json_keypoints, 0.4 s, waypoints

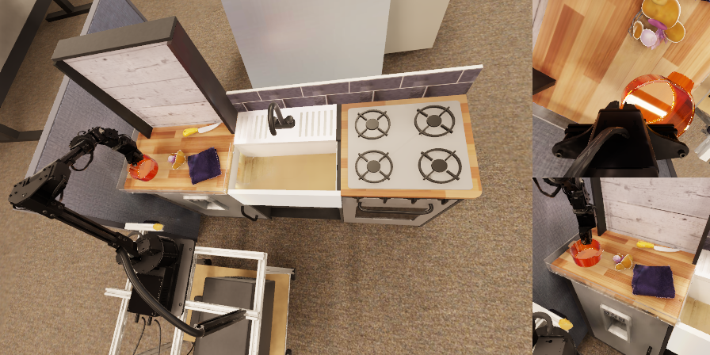R 292 151 62, 2 1 -100, -86 -51 -2, 6. Camera 0 -501 700, 31 30 -90, 10 -96 -28
{"arm": {"points": [289.7, 150.1, 182.1, 302.8, 157.8, 62.4, 280.7, 144.7, 61.9]}}

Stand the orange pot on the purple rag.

{"arm": {"points": [301.8, 35.3, 198.5, 309.5, 43.5, 78.6, 295.6, 29.2, 78.4]}}
